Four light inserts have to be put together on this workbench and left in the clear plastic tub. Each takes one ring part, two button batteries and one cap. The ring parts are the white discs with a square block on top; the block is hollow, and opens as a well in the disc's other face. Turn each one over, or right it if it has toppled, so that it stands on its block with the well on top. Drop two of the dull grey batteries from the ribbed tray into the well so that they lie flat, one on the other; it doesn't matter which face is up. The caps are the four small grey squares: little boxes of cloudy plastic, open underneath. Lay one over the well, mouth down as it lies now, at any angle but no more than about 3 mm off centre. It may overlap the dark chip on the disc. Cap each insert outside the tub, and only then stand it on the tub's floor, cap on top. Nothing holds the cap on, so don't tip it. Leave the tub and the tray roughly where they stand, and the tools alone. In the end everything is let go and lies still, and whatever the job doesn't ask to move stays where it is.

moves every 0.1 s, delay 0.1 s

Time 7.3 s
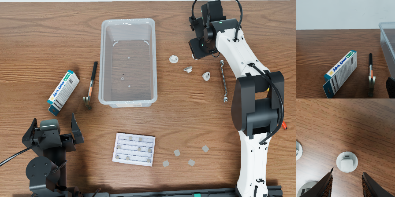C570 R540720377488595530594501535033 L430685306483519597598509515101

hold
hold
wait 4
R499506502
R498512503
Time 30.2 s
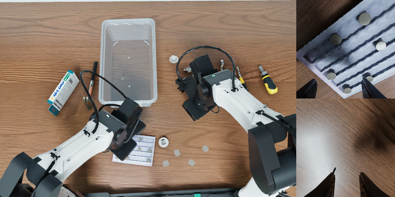C570 R532721320484599501580512559028 L473723291500600497574498432049

hold
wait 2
R503479513506503502520 L513485504502499499471
R506460525511506503520 L525469507504497498471
R515459540519513505511 L549476508505498498486
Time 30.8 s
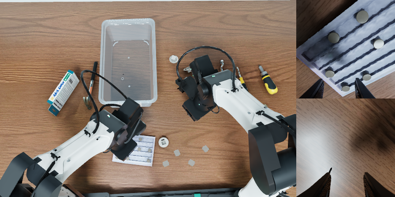C570 R532720320484599502580512559041 L474721290500600496573498432027

R523466554526519506500 L564492506505498498500
R527476554525521505500 L561509498
R529485542520521504500 L554517497499496502500
R522491529513516503500 L534516502501495501500
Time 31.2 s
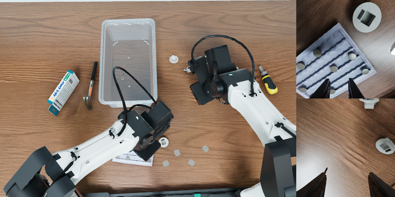C570 R537710337480593532588502547046 L492718290501600499571499430020

R518491520509513502500 L518517505502496501500
R512493511505508502500 L506513503500497501500
R509494506503505501500 L503510500
R507495504502503501500 L496513494497500503500
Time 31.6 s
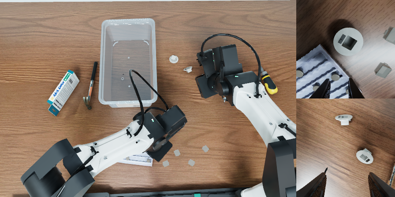C570 R541709342483589542593500538046 L499721290502600500574499433020

R505495504502503500500 L490517490496500504500
R503501503500502500500 L489516492496502505500
R501507501499501500500 L490513495496503504500
R500507501 L494510498497503503500
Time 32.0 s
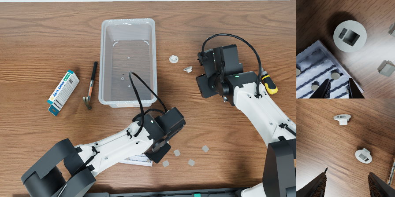C570 R542709342483589542593500537046 L497723289500600499574499433020

R502506502 L495510498497503503500
R503505502 L495510498498503503500
R503505503 L495510498498502503500
R502505502 L495510497498502503500
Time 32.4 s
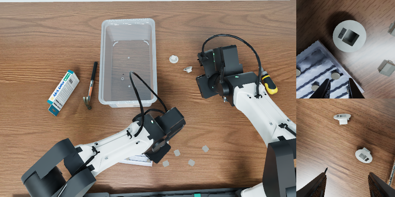C570 R542709342483589542593500537046 L497723289500600499573499432020

R502505502 L495510497497502503500
R503505502 L495510497497502503500
R503505502 L495510497497502503500
R503505502 L495510497497502503500
R503505503 L495510498498502503500
R503505503 L496508498498501502500
R502505502 L497504499
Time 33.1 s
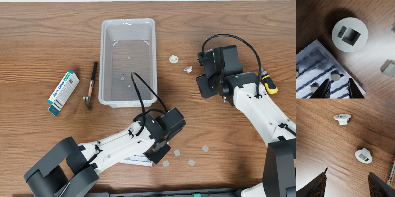C570 R542709342483589543593500537046 L497725288498600498572500431020

R501505501 L498503500
R501505502 L498503500
R501504501 L498503500
R501504501 L498503500
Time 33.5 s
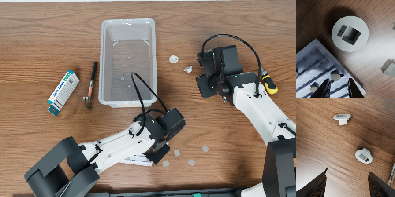C570 R542710342483589542593500537046 L496725288498600498572500431020

R501503501 L498503500
R501503501 L498503500
R501503501 L498502500
R501504501
R501504501
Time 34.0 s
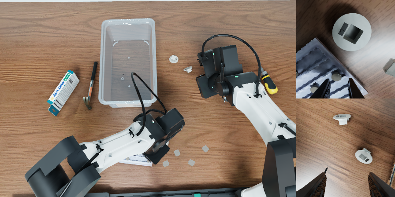C570 R541710342483589542593500537046 L496725288497600497572500431020

R501503501
R500502501
R500502501
R501502501
R501502501
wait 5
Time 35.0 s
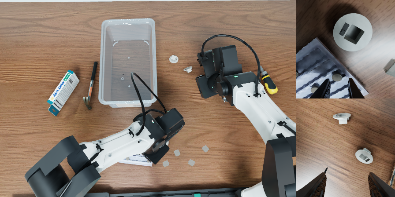C570 R541710342483589542593501536046 L496725288497600497572500431020

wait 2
R503505505503510500500
R506509509506520500500
R511518509508532500500
R513523509509540501500
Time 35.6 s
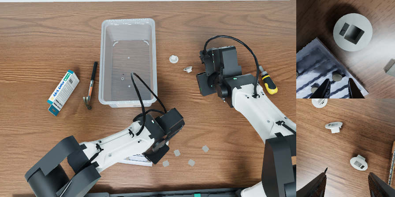C570 R543711346487586550597499525046 L496725288497600497572500431020

R513525508508542501500
R516524507508543501500
R515520505506533500500
R512516502505524499500
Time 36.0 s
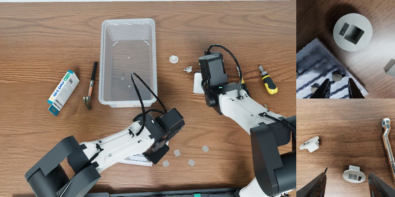C570 R545719350507580559599500488047 L496725288497600497572500431020

R509509499503514498500
R505504498502508498500
R502500497501504498500
R500500498
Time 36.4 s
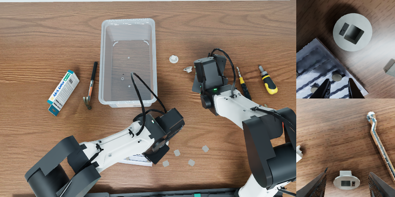C570 R548722351517578560596500473047 L496725288497600497572500431020

R499501497
R499501497
R498501497
R498501497
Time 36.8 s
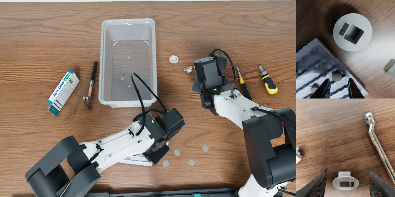C570 R548722351517578560596501471047 L496725288497600497572500431020

R498501497
R498501497
R498501497
R499501498
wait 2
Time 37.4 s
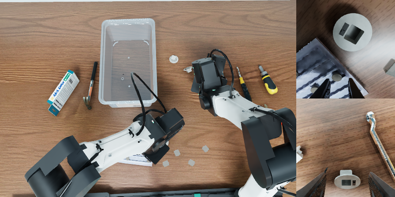C570 R547722351518578560596500472047 L496725288497600497572500431020

hold
hold
R499508499 L500504502
R498514499 L500508504
R498517498 L499507503
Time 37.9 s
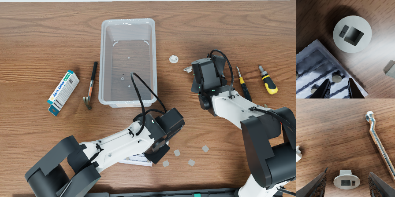C570 R547723351519578560596499472047 L496726289498600498572500431020

R499516497 L497506500
R500508499 L498503499
R500503500 L499502499
L499502500
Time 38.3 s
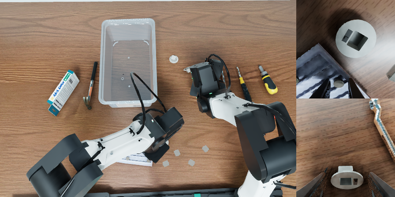C570 R547728350519578559596498472047 L496727289498600498572500431020

L499502500
L499502500
L499502500
L499502499
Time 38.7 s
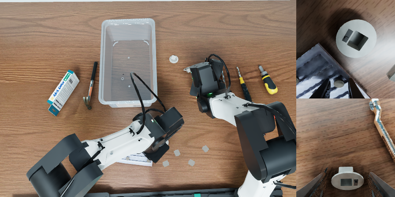C570 R547728350519578560596499472047 L496727289498600498572500431020

L499502500
L499502500
hold
hold
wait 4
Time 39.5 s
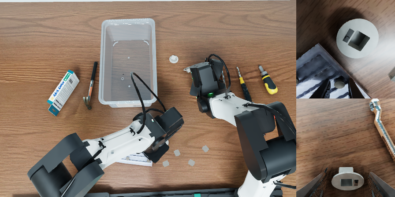C570 R547728350519578560596499472047 L496727289498600497572500431020

hold
R500500500499500500479 L500500500500500500488
R500500500499500500479 L500500500500500500488
R500500500500500500489 L500500500500500500495
R500500500500500500495
